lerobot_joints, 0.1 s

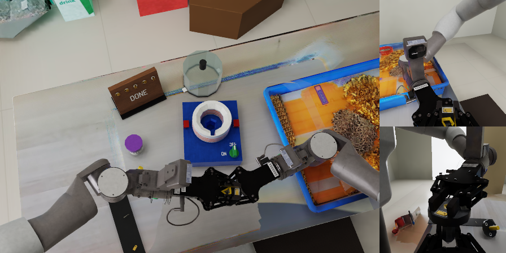R joints 18 62 -53 -93 58 -29 69, 271 -95 165, -15 99 1, 99 15 1, 20. L joints -80 37 109 -102 -67 -16 -39, 266 -112 222, -35 -92 -18, -93 36 -1, 18. Camera 160 26 985, 34 -11 -93, -31 -95 0
{"right_j1.pos": 18.4, "right_j2.pos": 62.0, "right_j3.pos": -52.6, "right_j4.pos": -93.2, "right_j5.pos": 57.6, "right_j6.pos": -29.2, "right_j7.pos": 69.3, "right_grip.pos": 28, "left_j1.pos": -79.6, "left_j2.pos": 36.7, "left_j3.pos": 109.1, "left_j4.pos": -101.7, "left_j5.pos": -66.9, "left_j6.pos": -15.5, "left_j7.pos": -39.2, "left_grip.pos": 25}

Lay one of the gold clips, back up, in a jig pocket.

{"right_j1.pos": 18.4, "right_j2.pos": 62.0, "right_j3.pos": -52.6, "right_j4.pos": -93.2, "right_j5.pos": 57.6, "right_j6.pos": -29.2, "right_j7.pos": 69.3, "right_grip.pos": 0, "left_j1.pos": -79.6, "left_j2.pos": 36.7, "left_j3.pos": 109.1, "left_j4.pos": -101.7, "left_j5.pos": -66.9, "left_j6.pos": -15.5, "left_j7.pos": -39.2, "left_grip.pos": 39}
